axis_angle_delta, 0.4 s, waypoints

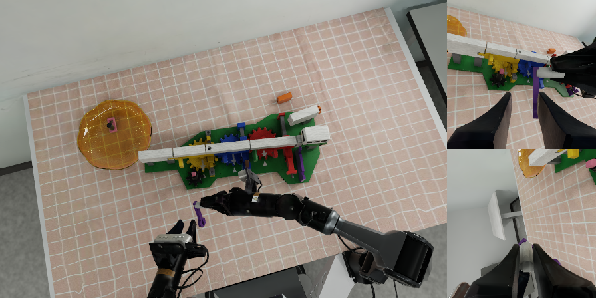R 277 108 252, 31 84 -44, -20 -40 -90, 15. L 236 174 240, 73 -46 -50, -29 -88 39, 30. Camera 167 97 1180, 25 -7 -97, -27 -96 0

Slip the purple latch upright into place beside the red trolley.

right position: 0.0 0.0 0.1; rotation: 0.65 -0.71 0.28 0.2; gripper: 0.0
left position: -0.9 -1.7 -0.2; rotation: -0.87 -0.24 -0.42 4.5; gripper: 3.0
